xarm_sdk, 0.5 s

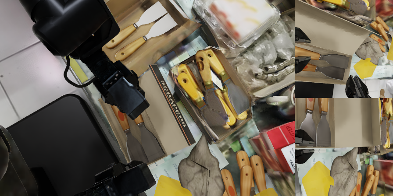R 207 -135 80, 58 0 -81, -8 -99 -6, 11. L 279 8 109, 15 -44 -88, -98 -16 -8, 28. Camera 239 -122 951, 9 14 -99, 85 -52 0
right.set_servo_cartesian([207.5, -135.0, 80.2, -175.5, -35.5, -7.5])
right.set_gripper_position(86)
left.set_servo_cartesian([279.2, 8.0, 108.9, -174.6, -27.3, -83.2])
left.set_gripper_position(225)

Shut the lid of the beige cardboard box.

right.set_servo_cartesian([312.6, -187.1, 140.0, -158.6, -21.2, -12.8])
right.set_gripper_position(20)
left.set_servo_cartesian([314.9, 74.0, 117.7, -178.4, -29.4, -46.2])
left.set_gripper_position(222)
